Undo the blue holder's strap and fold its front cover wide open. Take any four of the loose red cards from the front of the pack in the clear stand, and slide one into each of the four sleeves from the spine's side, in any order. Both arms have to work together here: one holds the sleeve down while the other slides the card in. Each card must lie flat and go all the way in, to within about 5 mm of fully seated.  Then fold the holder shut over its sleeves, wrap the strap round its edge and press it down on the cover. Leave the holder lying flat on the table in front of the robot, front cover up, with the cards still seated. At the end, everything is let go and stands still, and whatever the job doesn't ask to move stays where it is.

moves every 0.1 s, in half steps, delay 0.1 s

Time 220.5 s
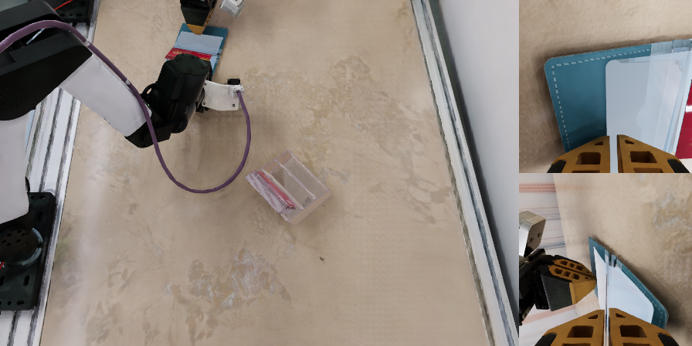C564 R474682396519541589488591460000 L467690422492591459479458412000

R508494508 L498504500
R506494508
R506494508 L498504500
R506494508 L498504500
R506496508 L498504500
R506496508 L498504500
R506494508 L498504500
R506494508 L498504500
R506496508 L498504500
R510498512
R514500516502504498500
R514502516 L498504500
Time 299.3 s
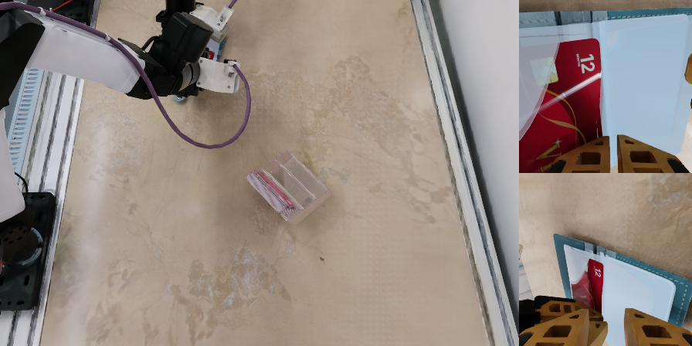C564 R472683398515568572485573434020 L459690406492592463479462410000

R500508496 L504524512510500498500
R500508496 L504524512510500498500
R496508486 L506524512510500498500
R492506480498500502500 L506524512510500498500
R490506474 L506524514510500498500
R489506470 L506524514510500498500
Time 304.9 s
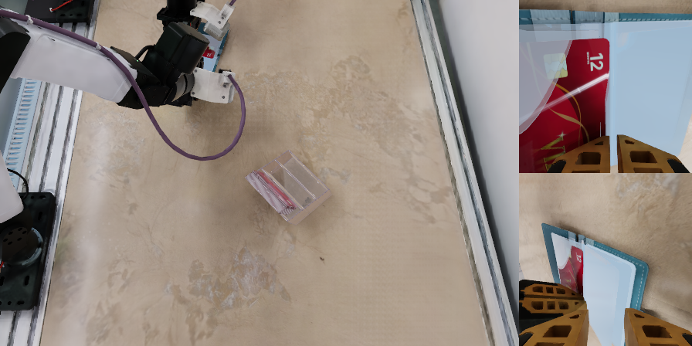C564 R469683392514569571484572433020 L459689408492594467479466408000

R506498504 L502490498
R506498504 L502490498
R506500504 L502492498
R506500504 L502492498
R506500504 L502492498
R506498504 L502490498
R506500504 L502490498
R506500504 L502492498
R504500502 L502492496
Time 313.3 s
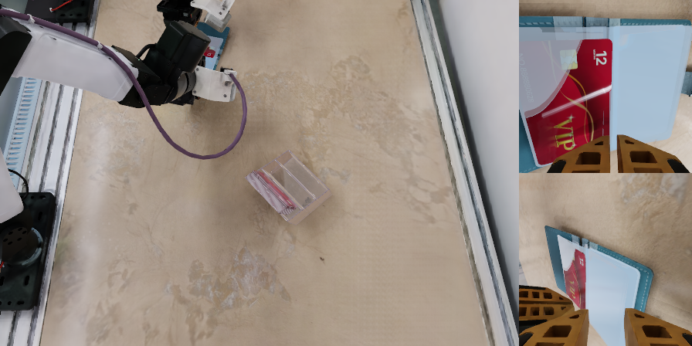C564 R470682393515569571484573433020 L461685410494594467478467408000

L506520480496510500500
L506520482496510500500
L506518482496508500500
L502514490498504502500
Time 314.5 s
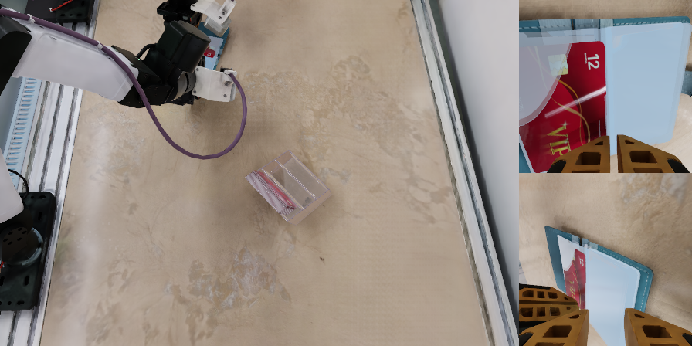C564 R470682393515569571484573433020 L460687409492594468474467409000

L502506498
L502504498
L502504498
L502504498
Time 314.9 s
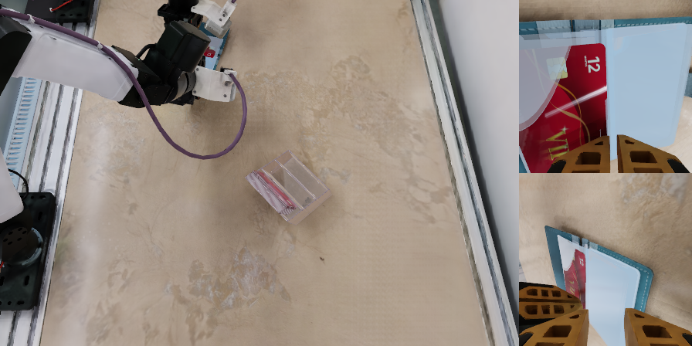C564 R470682393515569571484573433020 L460688409492594468474467409000

hold
hold
hold
hold
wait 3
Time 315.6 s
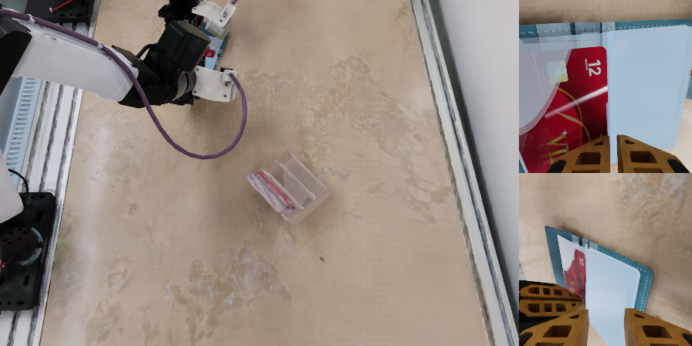C564 R470682393515569571484573433020 L461688409492594468474467409000

hold
R500500500502504500500 L498506498
R502500500502508500500 L498512498
R502500500502512500500 L496518498
R498502500500512500500 L494522498
R494504500500512500500 L490522500500498504500
R490506498500508500500 L488520502
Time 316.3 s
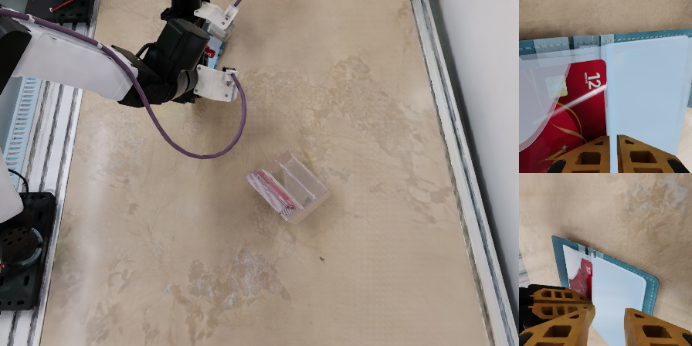C564 R472681393520568571481574435020 L462689408493594467474466410000

R490506496 L486518504
R488508494498502502500 L486514506
R486510494498498504500 L486510510504500504500
R486510494 L486510510
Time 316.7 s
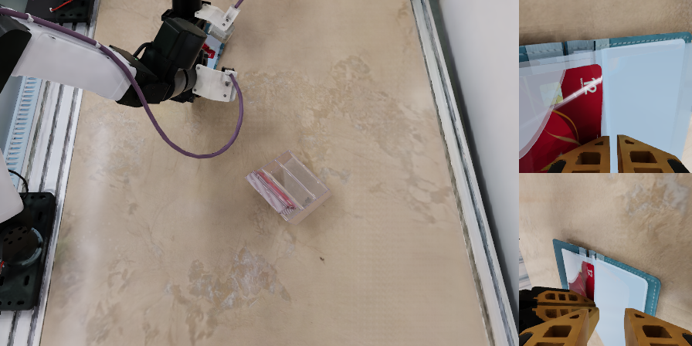C564 R472682394522567571480574436020 L462690407493594465474465410000

R484510494 L486510510
R484508494 L486510510504498504500
R484510494 L488510510
R486510494 L488510510
R486508494 L486510510504498504500
R484508494 L486510510504498504500
R484510494 L486510510504498504500
R484510494 L486510510506498504500
R486508494 L486510510506498504500
R484510494 L488508510
R484510494 L490508510
R486510494 L490508510
R486508494 L490508510
R486508494 L490508510
R484510494 L490508510
R484510494 L490508510
R484510494 L490508510
R484508494 L490508510
R486508494 L490508510
R486508494 L490508510
R486508494 L490508510
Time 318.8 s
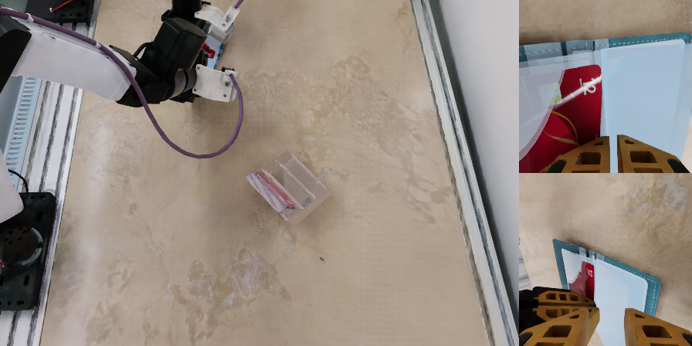C564 R472682394522568571480574436020 L462690407493593465474465410000

R486510494 L490508510
R486510494 L490508510
R486508496 L490508510
R488506496 L490508510
R488506496 L490508510
R488506496 L490496512
R488506496 L490482514504502502500
R488506496 L486486518
R490504498 L484490520
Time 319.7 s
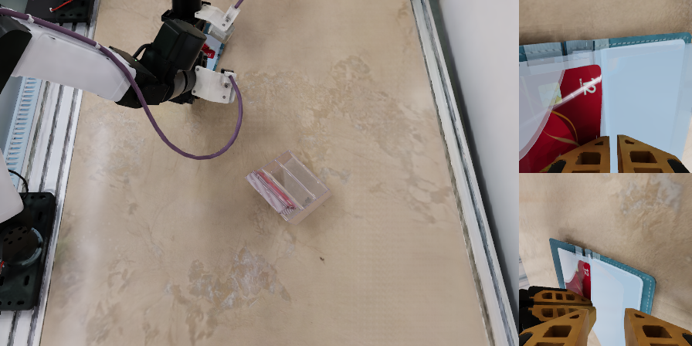C564 R472683393521568570479573435020 L462690407493593465474465410000

R494500500 L486498518
R494498500 L486504516
R494500500 L488508514
R494500500 L490514514
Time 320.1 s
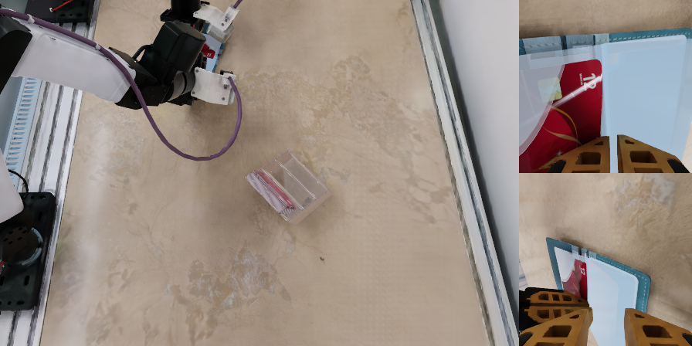C564 R472683393521568570479573435020 L461690407493593465474465410000

R494500500 L490514514
R494498500 L490514514
R494498500 L490514514
R496498500 L490510514
R496498500 L490508514
R496498500 L488508514
R496498500 L490508514
R496498500 L490508514
R496498500 L490508514
R496498500 L490508514
R496498500 L490508514
R496498500 L490508514
L490508514
L490508514
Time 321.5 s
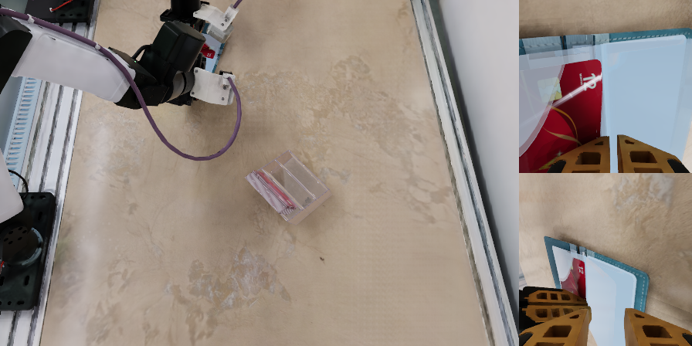C564 R471683393520569570479573435020 L461690407493593465474464410000

L490508514
R500496502 L490508514
R500496502 L490508514
R500496502 L490508514
R500496502 L490508514
R500496502 L490508514
R500496502 L490508514
R500496502 L488508514
R500496500 L490508514
R502496500 L490508514
R502496500 L490508514
R502496500 L490508514
R502496500 L490508514
R502496502 L490508514
R502496502 L490508514
R502496500 L490508514
R506496506 L490508514
R508496512502502498500 L490508514
R512496516 L490508514
R514498520 L488508514
R518498518 L490508514
R520498516502504496500 L490508514
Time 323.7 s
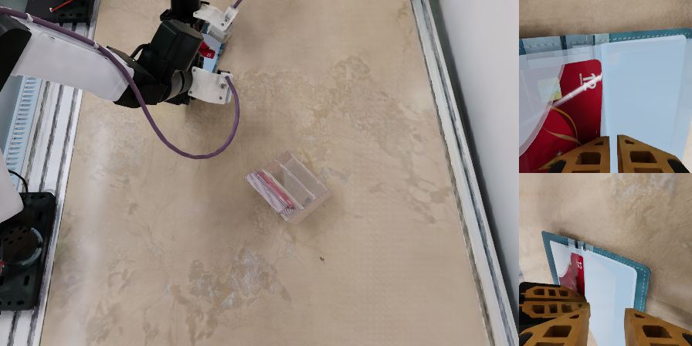C564 R470683393519569570479572434020 L461690407493593465474464410000

R518498512 L490508514
R514502508500502498500 L490508514
R514502508 L490508514
R514502506 L490508514
R514502508 L490508514
R514502508 L490508514
R514502506 L490508514
R516502508 L490508514
R514502506 L490508514
R514502508 L490508514
R514502508 L490508514
R514502508 L490508514
R514502506 L490508514
R514502508 L490508514
R514502508 L490508514
R514502506 L490508514
R514502508 L490508514
R514502508 L490508514
R514502508 L490508514
R514502506 L490508514
R516500506 L490508514
R514502506 L490508514
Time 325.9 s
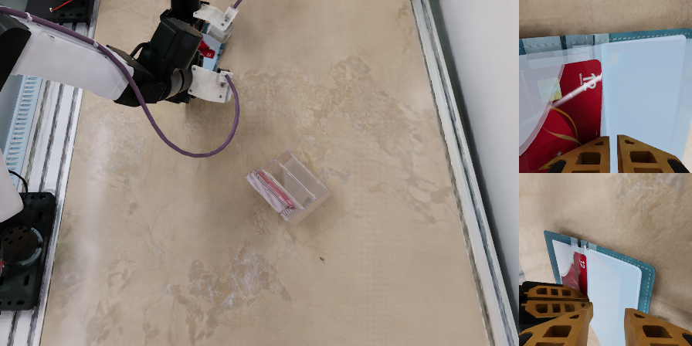C564 R470683394519569570479573435020 L461690407493593465474464410000

R512504504 L490508514
R510506504 L490508514
R510506502 L490508514
R510506502 L490508514
R510506502 L490508514
R506502502 L490508514
R500500500500500500500 L490508514
R492500506500498500500 L490508514
R484500510500496500500 L490508514
R486500510 L490508514
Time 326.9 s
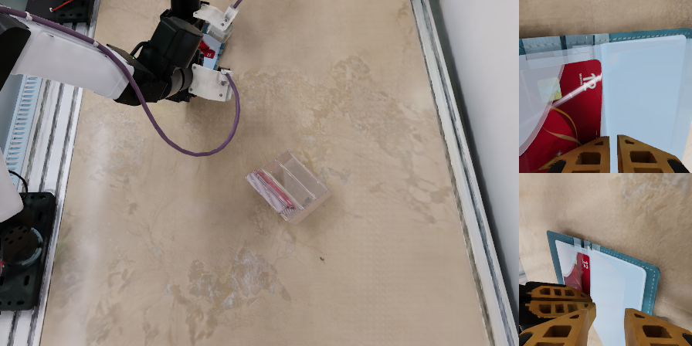C564 R470683395519568570479573435020 L461690407493593465474464410000

R488500508500496500500 L490508514
R490500506 L490508514
R488500508500496500500 L490508514
R486500510 L490508514
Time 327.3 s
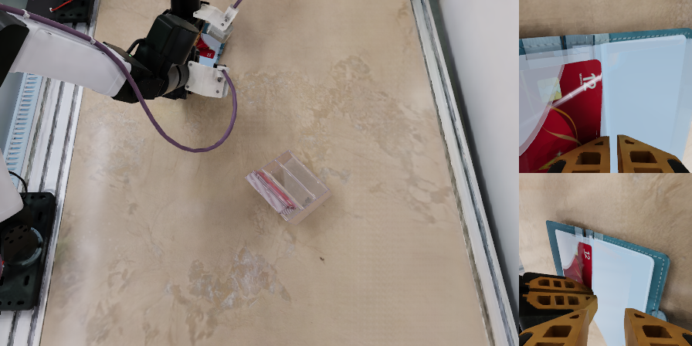C564 R467683396517568571481573434020 L461690407493593465474464410000

R484500510500496500500 L490508514
R486500508500496500500 L490508514
R488500508 L490508514
R488500508 L490508514
R488500508 L490508514
R488500508 L490508514
R488500508 L490508514
R488500506 L490508514
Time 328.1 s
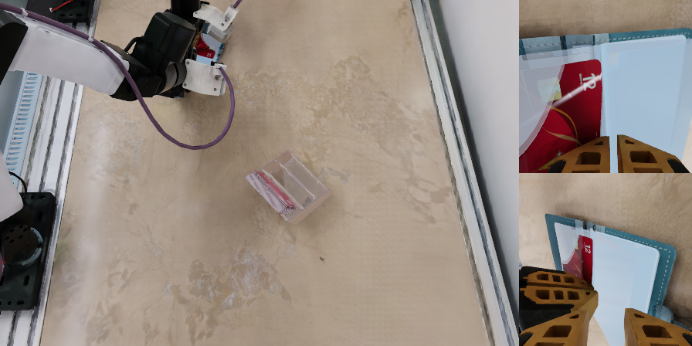C564 R466683397517569571482573434020 L461690407493593465474464410000

R488498506 L490508514
R488498508 L490508514
R490488502 L490490512506500502500
R492476498502494500500 L492472510506500502500
R500482496490498502500 L494460512
R508486494480502504500 L500448516504500502500
R520482494474504502500 L507456532490500506500
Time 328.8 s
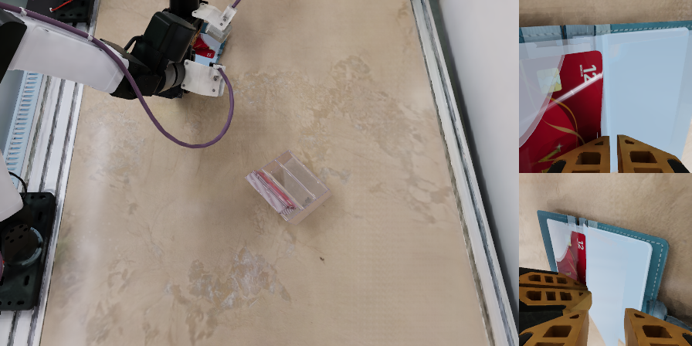C564 R465683397515571569480570432020 L460689408490594466475465410000

R524490490470506501500 L517464546472500507500
R522506480460508503500 L531470563456500509500
R518522474454508507500 L537472565446504509500
R511538472446506511500 L529480555444508509500
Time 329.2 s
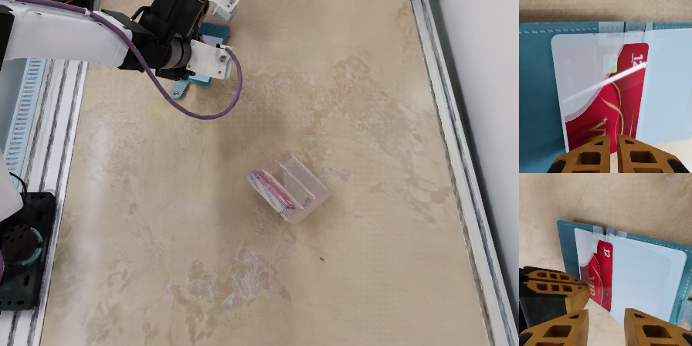C564 R469677400516577562479564426020 L463687417488589457481455413000

R505546468442504513500 L525482542444512507500
R499544464450502511500 L514476522456512503500
R497540462448502511500 L508486506470510497500
R497538460448502513500 L502494498480508496500
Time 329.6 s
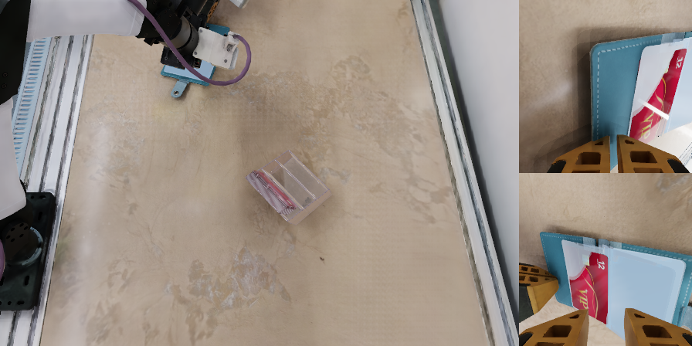C564 R471679401512588547475548416020 L467689426483579440483438423000

R501532466452502511500 L502498498486506496500
R499534462448502513500 L502506502490502498500
R495534458444504513500 L504510502492500498500
R495532458450504511500 L506508502492500498500
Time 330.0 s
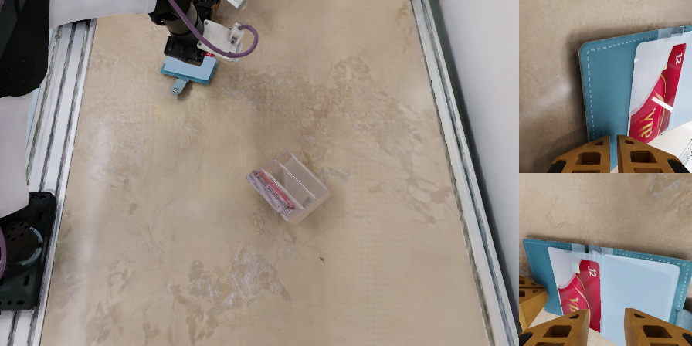C564 R472680403508594532473533410020 L467690426482577439479436426000

R491530452462502509500 L504510502492500498500
R489526446470504507500 L506516504494500498500
R497520456478504506500 L506516504
R501514468486502504500 L504516504
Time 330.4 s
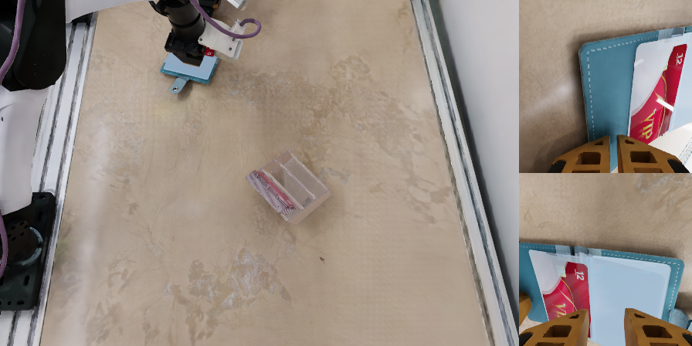C564 R471682402505598521472522406020 L467690426482575437480434427000

R503514472488502502500 L506512502
R505514472488502502500 L506508502498500498500
R505514472488502502500 L506508502
R505514472488502502500 L506508502
R505514472488502502500 L506508502
R505514472488502502500 L506508502
R502514474488502502500 L506508502
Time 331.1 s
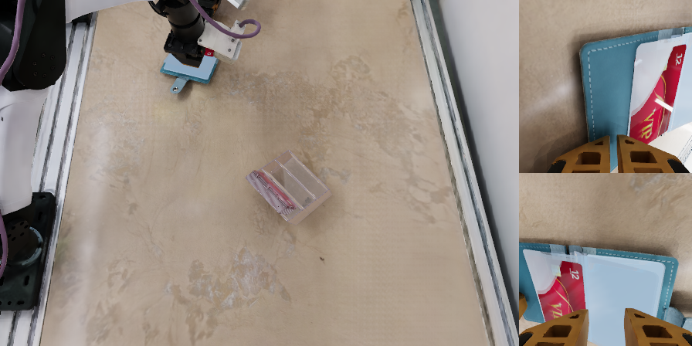C564 R471682401505598520472520406020 L467690426482575436480434428000

R502512480490500502500 L506508502
R502510484492500502500 L506508502
R504508488 L506508502
R506506492 L506508502
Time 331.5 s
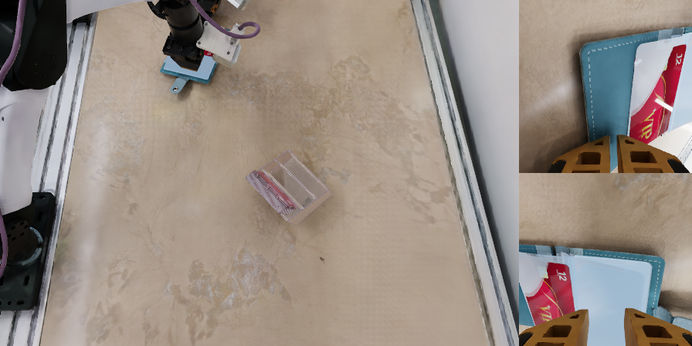C564 R470683399504599517472517406020 L467690426482575436480434428000

R506504494 L506508502
R506504494 L506508502
R508504494 L506508502
R508504494 L506508502
R508502494 L506508502
R508502494 L506508502
R508504494 L506508502
R508504494 L506508502
R506504494 L506508502
R508504494 L506508502
R508504494 L506508502
R508504494 L506508502
R508504494 L506508502
R508504494 L506508502
R506502496 L506508502
R506500496 L506508502
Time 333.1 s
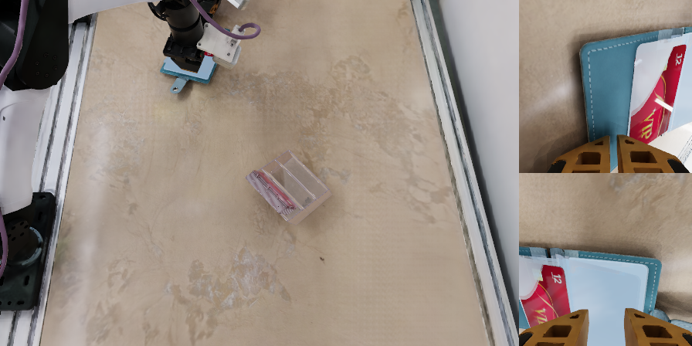C564 R470684399503599516472516405020 L467690426482575436480434428000

L506508504
L506508504
L506508502
L506508502
R500506496500504498500 L506508502
R500512494500506498500 L506508502
R500516492502508496500 L506508502
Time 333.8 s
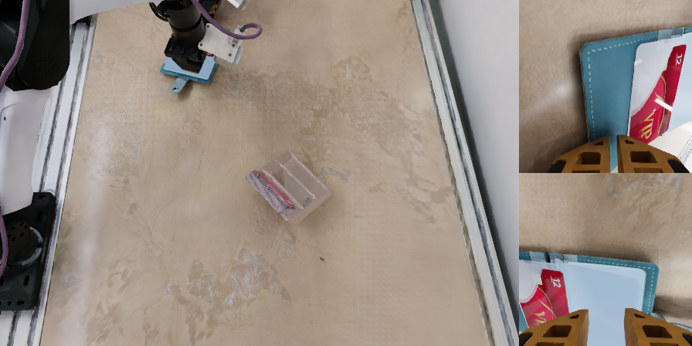C564 R471684398504599515472515405020 L467690426482575436480434428000

R500522490502510496500 L506508502
R500516494504510496500 L506508502
R504502502506510496500 L506508502
R502500502506508496500 L506508504
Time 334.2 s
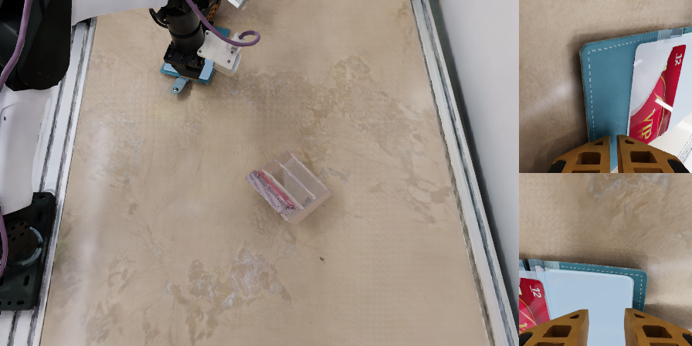C564 R470687396504599513471513405020 L467690426482575436480434428000

R500502500504506498500 L506508504
R496504500504506500500 L506508502
R496502500504504500500 L506508502
R496502500504506500500 L506508502
R498502500504506500500 L506508504
R498502500504506500500 L506508502
R498502502504506500500 L506508502
R498502502504506500500 L506508502
R498502502504506500500 L506508504
R498502504506506498500 L506508504
R498502504506506498500 L506508502
R498500502518504496500 L506508502
R498498502530502493500 L506508502
R498496500540502491500 L506508502
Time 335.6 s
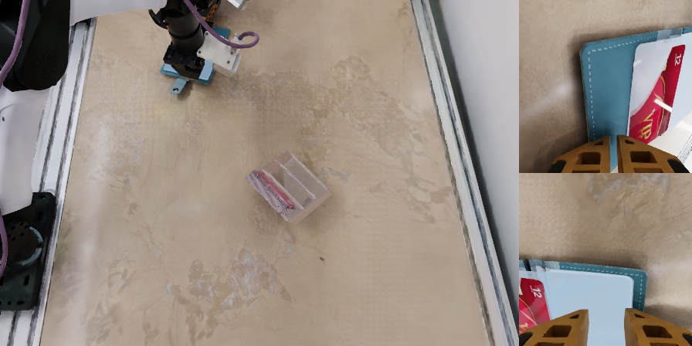C564 R470687396505599515471516406021 L467690426482575436480434428000

R500496504544502489500 L506508502
R500488514538500493500 L504508502
R500484518526500494500 L504508502
R498488514516500498500 L504508502
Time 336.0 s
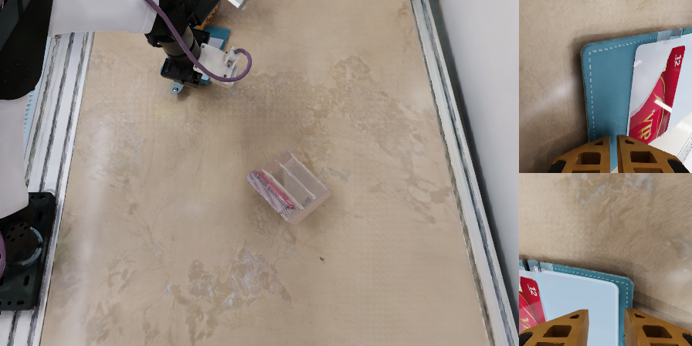C564 R470688394510595529470530410021 L467690426482574436480433428000

R496492510512500498500 L504508502
R496492510510500498500 L504508502
R496492510510500498500 L504508502
R496492510510500498500 L504508502
R496492510512500498500 L504508502
R496492510512500498500 L504508502
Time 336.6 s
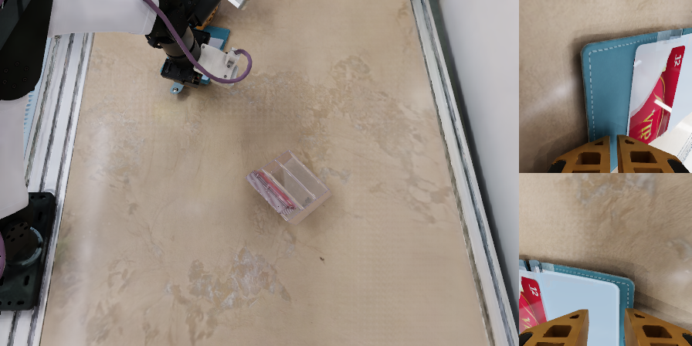C564 R470688394510595529470531410021 L467690426482574436480433428000

R496492510510500500500 L504508502
R496492510510500500500 L504508502
R496492510508500500500 L504508502
R496492510508500500500 L504508502
R496492510508500500500 L504508502
R496492510510500500500 L504508504
R496492510508500500500 L504508502
R496492508508500500500 L504508502
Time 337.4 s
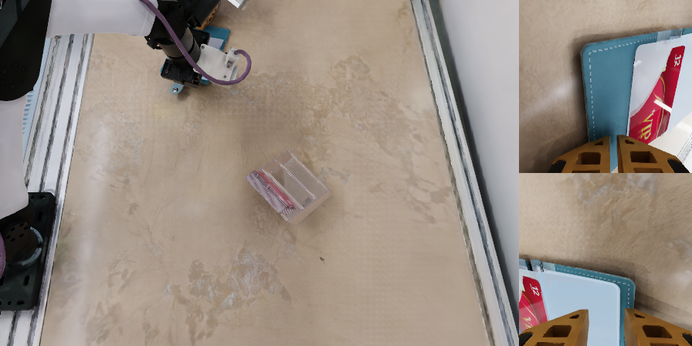C564 R470688394511595530470532410021 L467690426482574436480433428000

R496492508508500500500 L504508502
R496492510508500500500 L504508502
R496492508508500500500 L504508502
R496492508508500500500 L504508502
R496492508508500500500 L504508502
R496492508508500500500 L504508502
R496492508508500500500 L504508502
R496492508506500502500 L504508502
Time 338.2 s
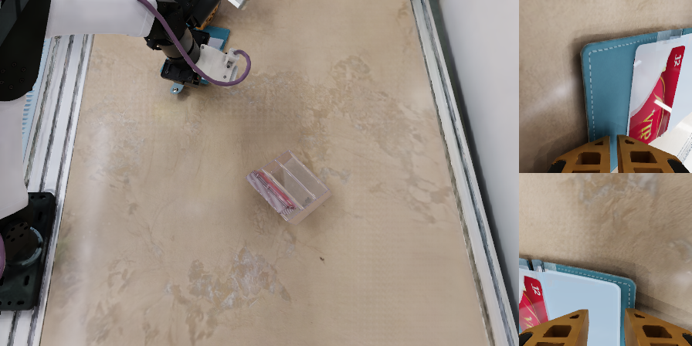C564 R470688394511594531470533410021 L467690426482574436480433428000

R498494508 L504508502
R498494506 L504508502
R496494506 L504508504
R496494506 L504508504
R492484498 L504490502
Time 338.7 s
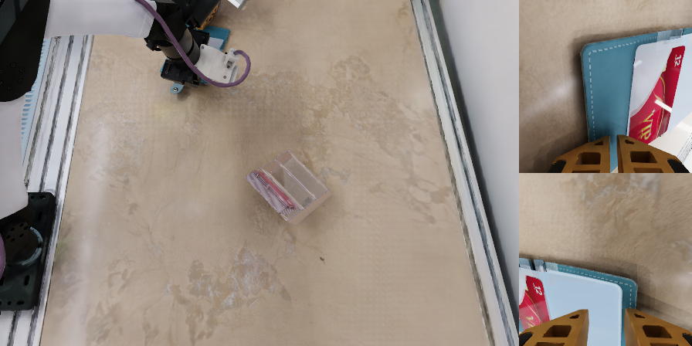C564 R470688395512594532471534411021 L467690426482574436480433428000

R486476488502498504500 L506474502
R490470490514498500500 L504462500
R494466496526498494500 L504450500500500500500
R500466502538498489500 L498454490510500496500
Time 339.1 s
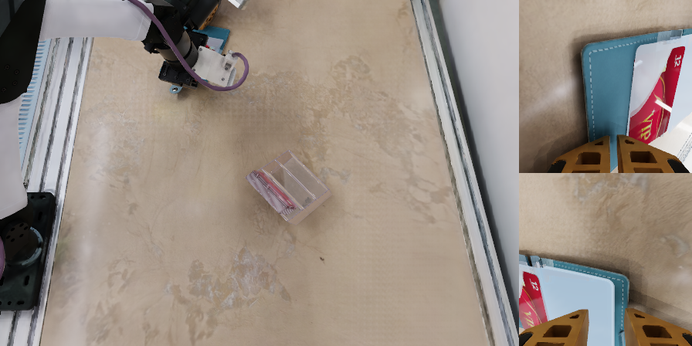C564 R469687393511593534470536411021 L467690426482574435481433428000

R506466510546498485500 L494458480520500490500
R512464518552500483500 L487466464528500489500
R518458522556500481500 L481476452534498487500
R520454526556500479500 L483486454536494487500
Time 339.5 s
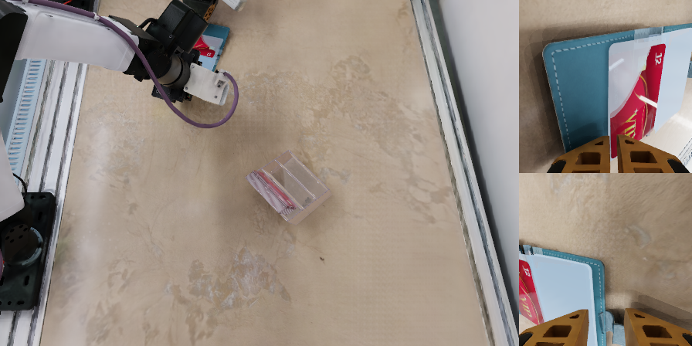C564 R467688389515586548471550419021 L465687421483580443476440424000

R517452528552498481500 L491488460536490487500
R515454530544498483500 L502486474528488487500
R515456530534498487500 L506486482524488486500
R511458528524498490500 L506486486520488486500
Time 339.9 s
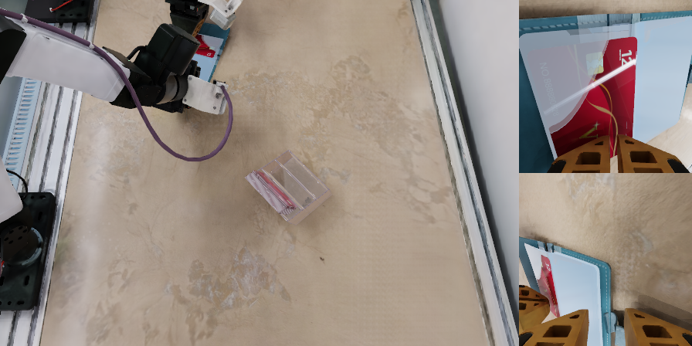C564 R468687389520575563474566430021 L461688414485589456473454415000

R512462524518498492500 L504484486518490486500
R510466518514498494500 L502482486516492488500
R508470514510498494500 L502484488514494490500
R506474512508498496500 L502484490512494490500
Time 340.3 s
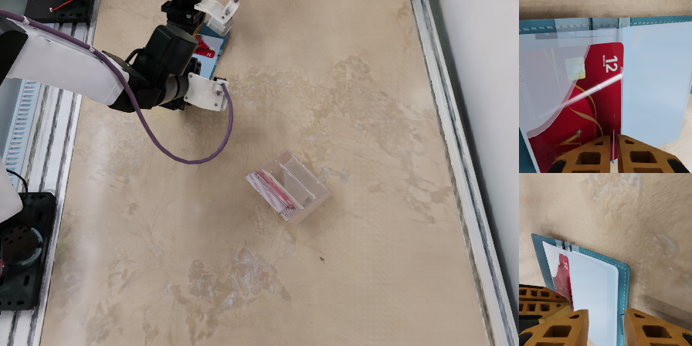C564 R469685391522571567475571434021 L461689411489592463474462411000

R506478510506498496500 L504484494510496492500
R508482508504498496500 L506484498506496492500
R506482510 L506482502504496494500
R506482510 L504482502502498496500
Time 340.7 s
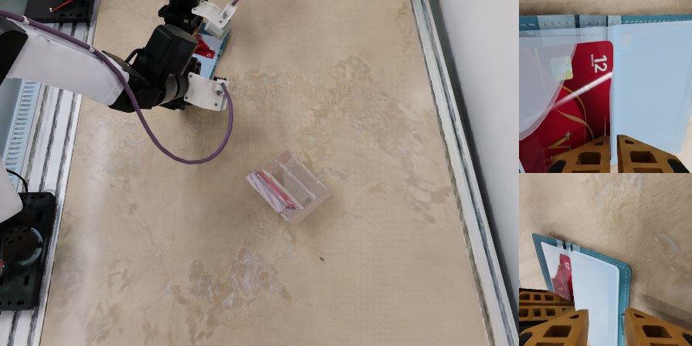C564 R469685391522571568476571434021 L460689409490594467474465410000

R508482508 L506482502
R508482508 L506482502
R506482510 L506482502
R506482510 L506482502
R506482508 L504482502
R508482508 L506482502
R506482510 L504482502
R506482510 L504482502
R508482508 L504482502
R508482508 L504482502
R506482510 L504482502
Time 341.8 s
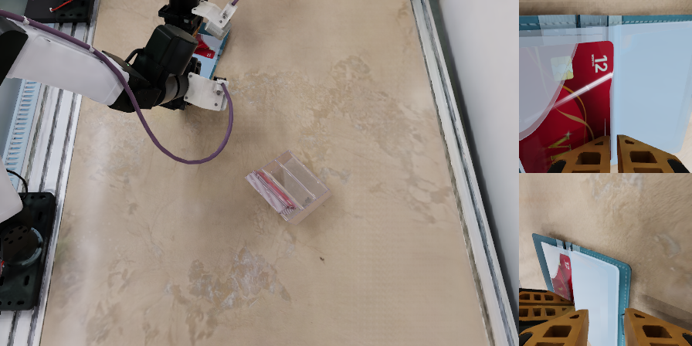C564 R469685391522571568476571434021 L460689409490594467474465410000

R506482510 L504484500
R508482510 L504488498
R508482508 L504492496
R506482508 L502494496
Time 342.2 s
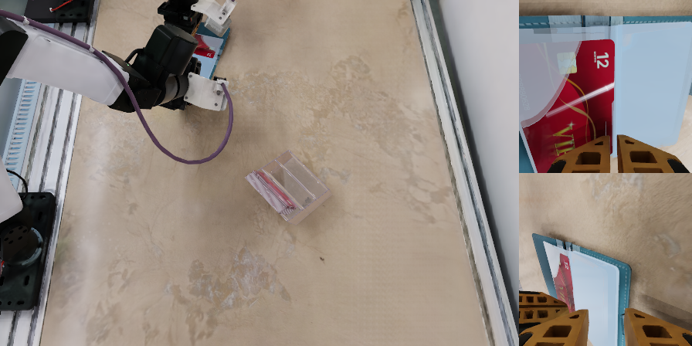C564 R469685391522571568476571434021 L460687410492594468474467409000

R508482510 L502494496
R506482508 L504494496
R506482510 L504494496
R506482508 L504494494
R506482508 L504494494
R506482510 L504494496
R508482510 L504494496
R508482508 L504494496
R506482510 L504494496
R506482510 L504494496
R508482510 L504500492
R508484510 L502506490
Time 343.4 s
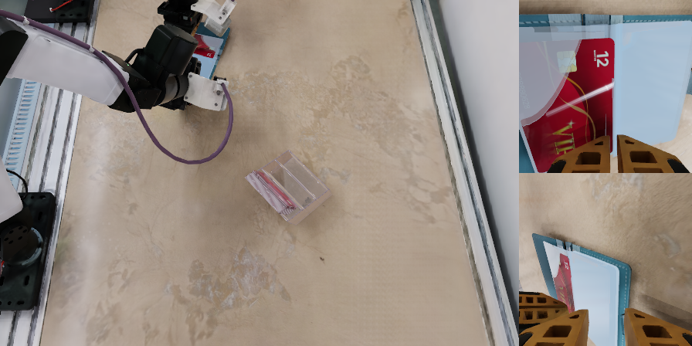C564 R469685391522571568476571434021 L460687410491594468474467409000

R508484512 L500514490
R510484512504500496500 L500518490
R510484512 L502516492
R510484512 L502516494
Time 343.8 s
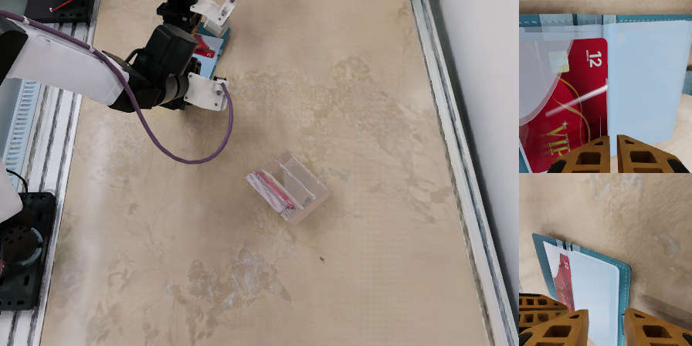C564 R469685391522571568476571434021 L460687409491594468474467409000

R508482512 L502514496
R508482510 L502510496
R508482510 L502510496
R508482510 L504510496
R508482510 L504510496
R508482510 L504510496
R508482510 L504510496
R508482510 L504510496
R508484510 L504510496
R506486506 L504510496
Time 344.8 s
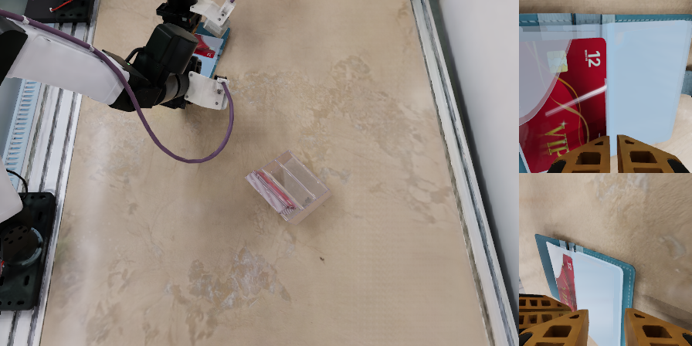C564 R469684391522570568476571434021 L460687409491594468474467409000

R504492502 L500510498
R502494502 L498510498
R500494502 L496510500
R500494502 L494510500
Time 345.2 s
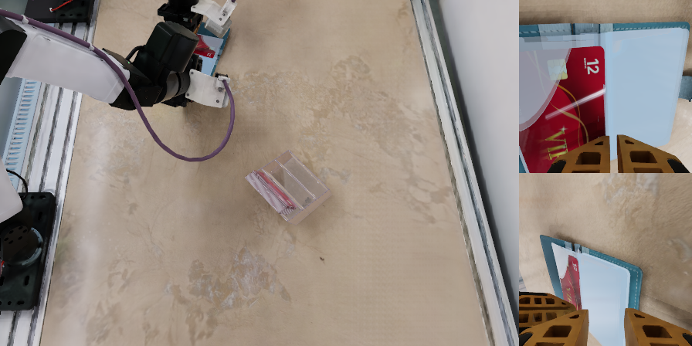C564 R470684392522570568476572435021 L461687409493594468474467409000

R502494500 L494510500
R502494500 L494510500
R502494500 L494510500
R502494500 L494510500
R502496500 L494510500
R502496502 L494510502
R502494502 L492508502
R502494502 L494506502
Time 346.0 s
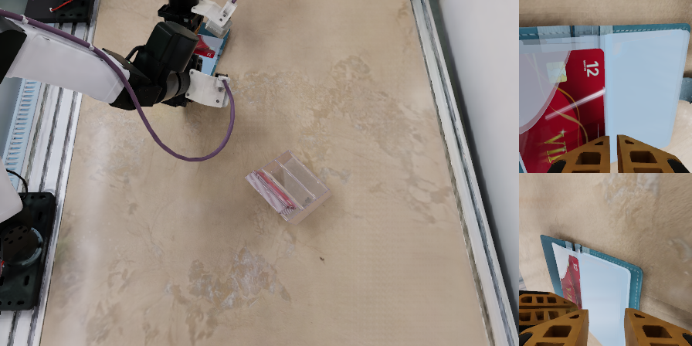C564 R470684392522569568476572435021 L461688408493594468474467409000

R502496500 L494506502
R502496502 L494506502
R502494502 L494506502
R500496502 L494506502
R502496500 L494506502
R502494500 L494504502
R502494500 L496502500
R500494502
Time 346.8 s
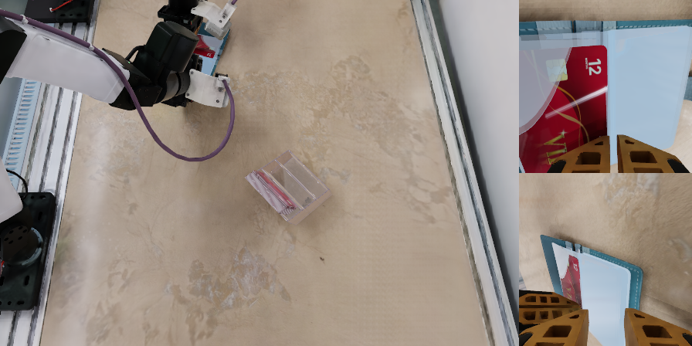C564 R470684392522569568476572435021 L460688409492594468474467409000

R502496502
R502496500 L496506502
R502496500 L496512504
R502496500 L496516504
R502496502 L498516504
R502496502 L498516504
